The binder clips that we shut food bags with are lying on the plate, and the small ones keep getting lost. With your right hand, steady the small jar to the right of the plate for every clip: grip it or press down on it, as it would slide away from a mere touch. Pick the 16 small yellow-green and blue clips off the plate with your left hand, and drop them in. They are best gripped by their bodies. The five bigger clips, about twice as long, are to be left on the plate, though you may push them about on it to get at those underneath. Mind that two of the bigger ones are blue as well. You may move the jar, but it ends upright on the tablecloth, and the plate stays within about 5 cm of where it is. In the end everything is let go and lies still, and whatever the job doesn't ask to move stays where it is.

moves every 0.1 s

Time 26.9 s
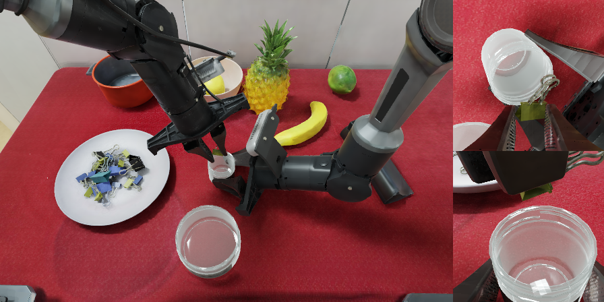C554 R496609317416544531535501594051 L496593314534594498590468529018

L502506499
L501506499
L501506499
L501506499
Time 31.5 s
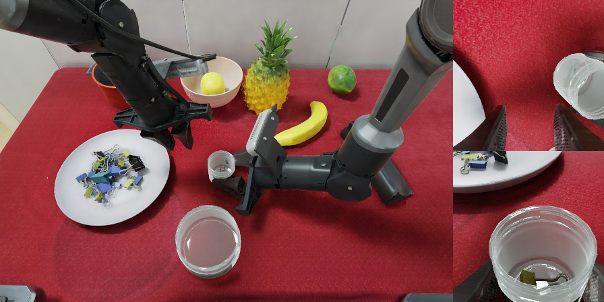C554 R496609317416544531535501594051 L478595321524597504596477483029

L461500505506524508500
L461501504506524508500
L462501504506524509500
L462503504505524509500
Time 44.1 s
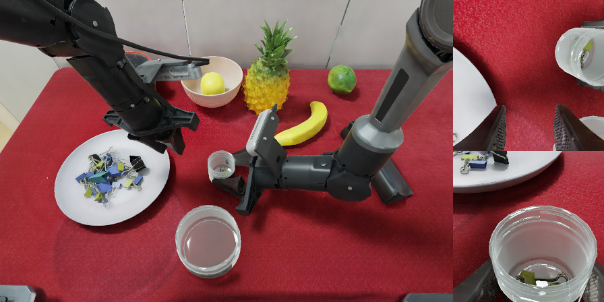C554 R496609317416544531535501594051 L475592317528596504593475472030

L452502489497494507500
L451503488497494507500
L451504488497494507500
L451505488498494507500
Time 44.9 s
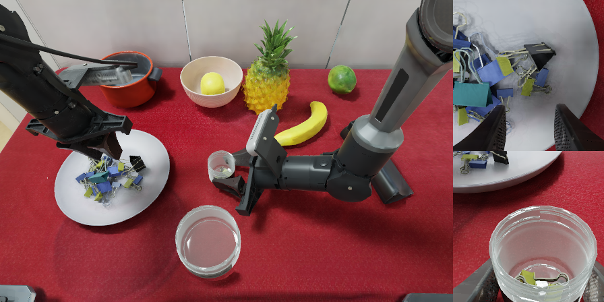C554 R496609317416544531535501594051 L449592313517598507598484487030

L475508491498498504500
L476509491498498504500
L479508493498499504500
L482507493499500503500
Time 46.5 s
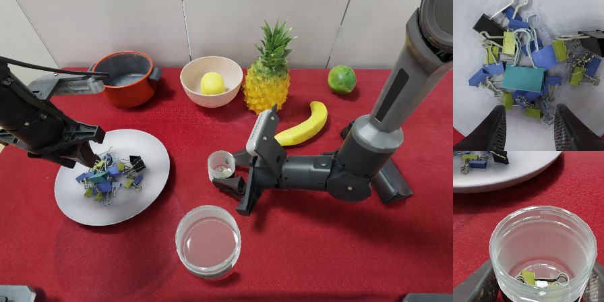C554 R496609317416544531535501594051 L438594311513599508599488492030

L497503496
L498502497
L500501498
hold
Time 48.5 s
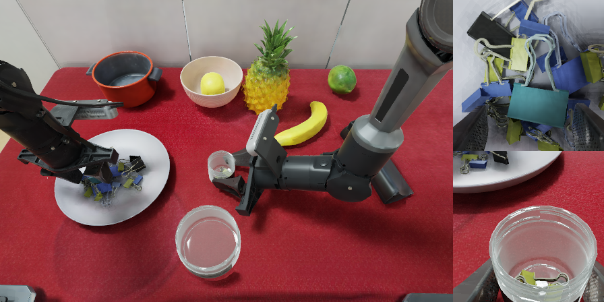C554 R496609317416544531535501594051 L437608311509599506599491493054

L503503500
L503502500
L502501499
L502501499
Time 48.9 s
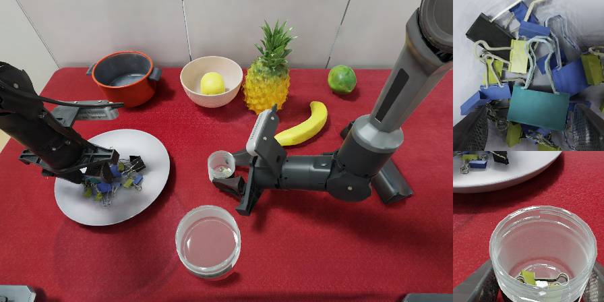C554 R496609317416544531535501594051 L437608311509599506599491493054

L502501499
L502501500
hold
hold
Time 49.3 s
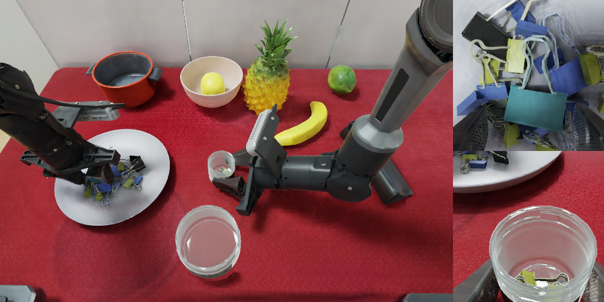C554 R496609317416544531535501594051 L437609311510599506599491493054

hold
hold
L500500500500499500495
L500500500500499500495
L500500500500499500490
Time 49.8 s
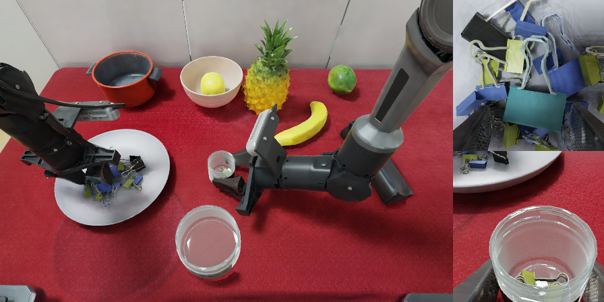C554 R496609317416544531535501594051 L437609311510599506599491493050

L500500500500500500490
L500500500500500500490
L500500500500500500490
L500500500500500500490
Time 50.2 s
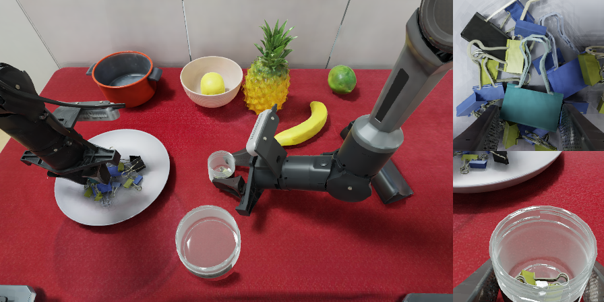C554 R496609317416544531535501594051 L437609311510599506599491493038

L500500500500500500490
L500500500500500500495
L500500500500500500495
L503491505500498500495
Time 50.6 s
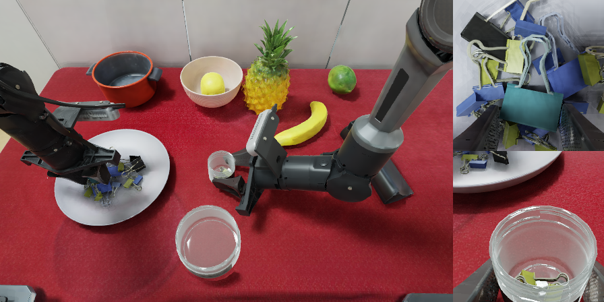C554 R496609317416544531535501594051 L438609311510599506599491494038

L507483510500496500505
L513483519500488500500
L516486526500482501500
L518491529501477501500
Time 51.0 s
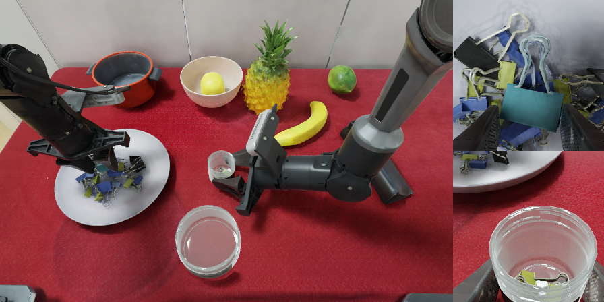C554 R496609317416544531535501594051 L442605317509599508599491508038

L518496529500476501500
L511498519500483500500
L510499517500485500500
L509500516499486501500
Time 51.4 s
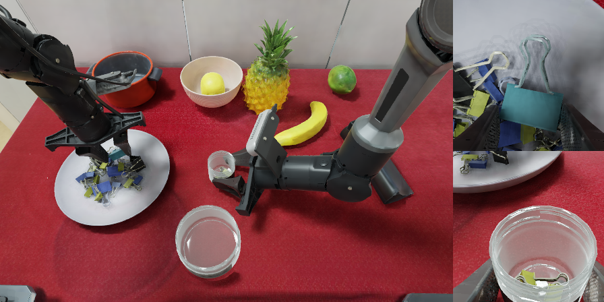C554 R496609317416544531535501594051 L447605324506599510595491528038

L510500518500486501500
L507499514500490501500
L504502509500493500500
L502505507500495500500
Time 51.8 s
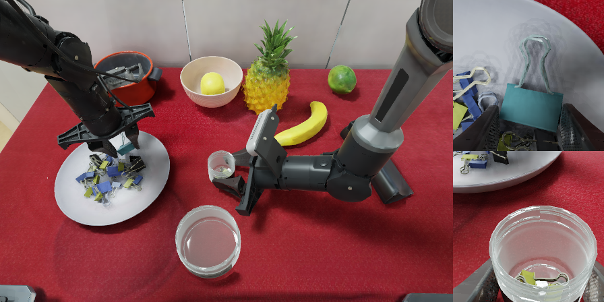C554 R496609317416544531535501594051 L449607327505599510592492539038

L502506506500496501500
L503505507501496500500
L503504509502496500500
L503504510502497500500
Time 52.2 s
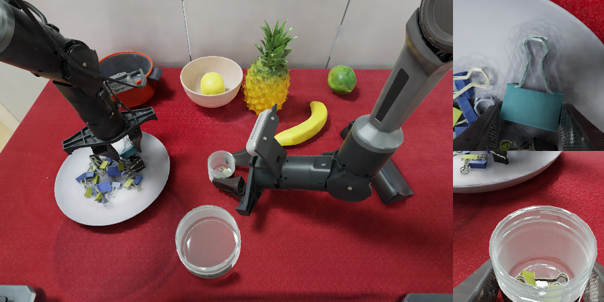C554 R496609317416544531535501594051 L449609327504600508590493543038

L503504509502497500500
L502502507
L501502506
L501502506
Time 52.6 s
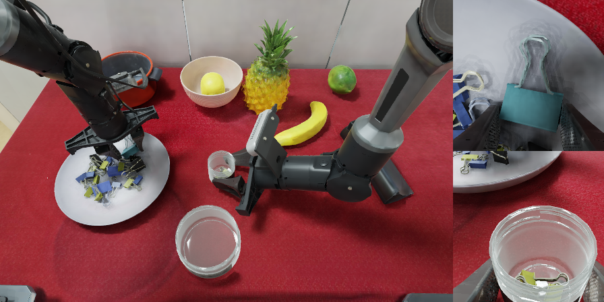C554 R496609317416544531535501594051 L450610328504600509589493546038

L500502506
L500502506
L500502506
L501502506
L500502506
L500501506501500500516
L501501506501500500516
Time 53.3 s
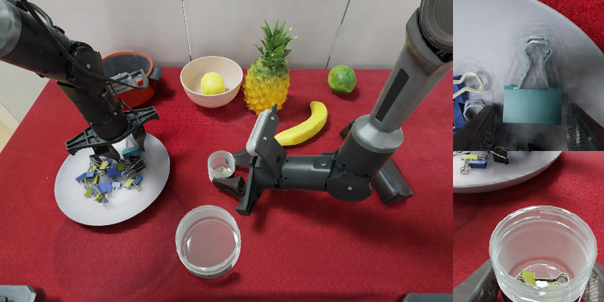C554 R496609317416544531535501594051 L450610328504600509589493546044

L500501506502500500510
L500498505
L500497504
L500497502
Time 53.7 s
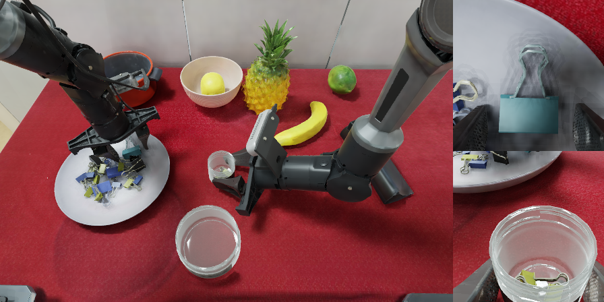C554 R496609317416544531535501594051 L450611329504599510589492546054

L498478498
L496458494500499500500
L495459491499491500500
L494470490499484499500
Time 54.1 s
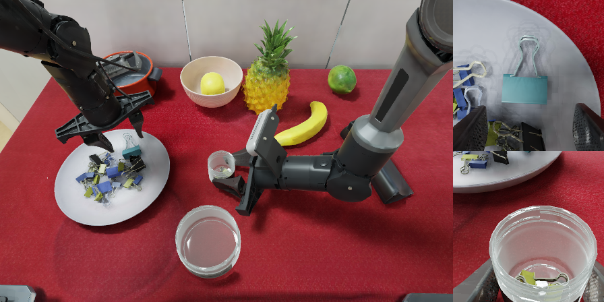C554 R496609317416544531535501594051 L450600328504599512586491550054

L491483489499479498500
L490488489500478498500
L487493486499477498500
L485496485498477498500
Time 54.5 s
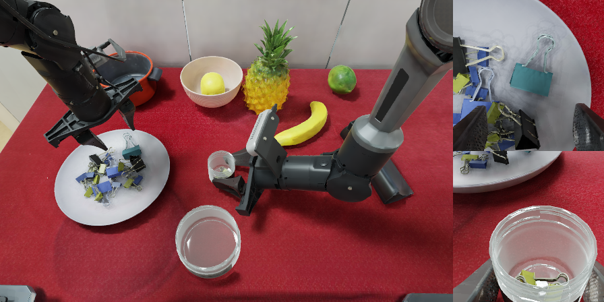C554 R496609317416544531535501594051 L448596327504599515571487569054

L484498484498477498500
L484499484499477498500
L484500485500477498500
L484500487500477497500
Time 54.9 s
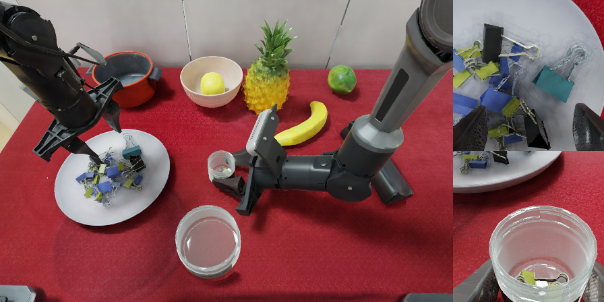C554 R496609317416544531535501594051 L443595323502599515551486585054

L489501491500484498500
L490501491500486498500
L491501491500487498500
L490501491501486498500
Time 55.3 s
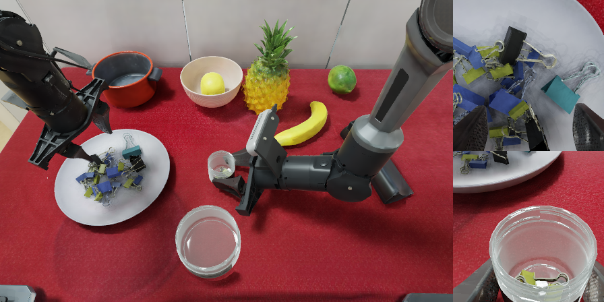C554 R496609317416544531535501594051 L440595321502599516536484592054

L490501491501486498500
L490501491500486498500
L490501491500487498500
L492501492500489499500
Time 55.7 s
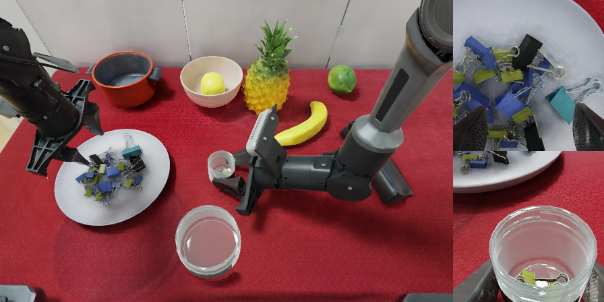C554 R496609317416544531535501594051 L438595319501598517521483596054

L494501493500493500500
L496501495500497500500
L497501495
L498501495
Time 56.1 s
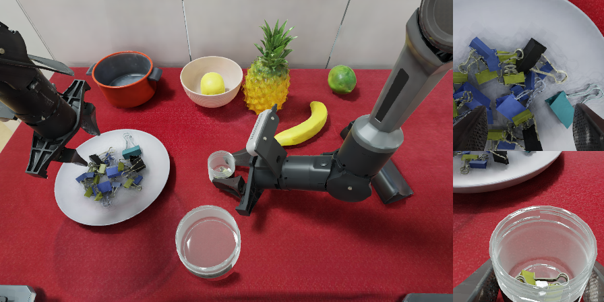C554 R496609317416544531535501594051 L437595319501598518517482597054

L498501495
L498501496
L499501498
hold
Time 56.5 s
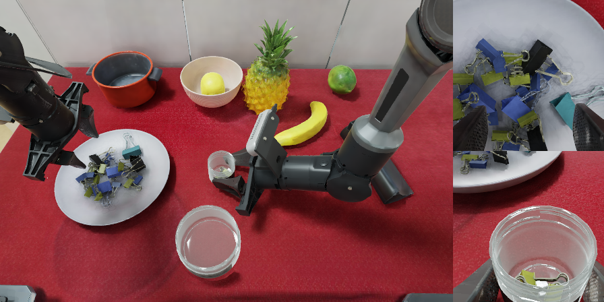C554 R496609317416544531535501594051 L436595318501598518517482597054

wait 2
L515497501494497499495
L528495502489495499495
L534494502487493499490
L526497499489495499490
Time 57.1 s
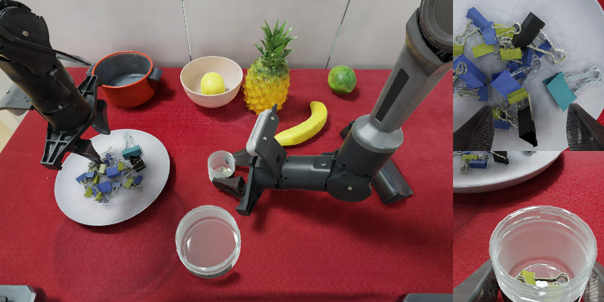C554 R496609317416544531535501594051 L442593320501599512513488598046

L521500498490495500490
L520502498491496500495
L520503498491496500500
L518502498492496500500
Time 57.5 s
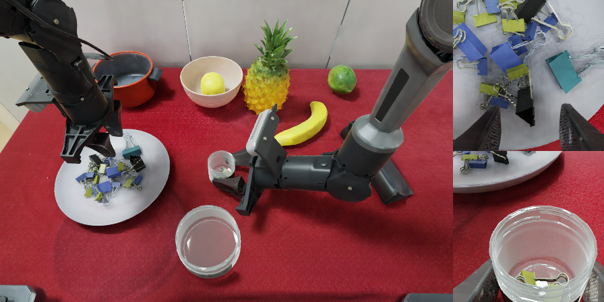C554 R496609317416544531535501594051 L449594320501600502508498600037

L515502498493497500500
L513502498494497500500
L512502499494498500500
L512501499494498500500
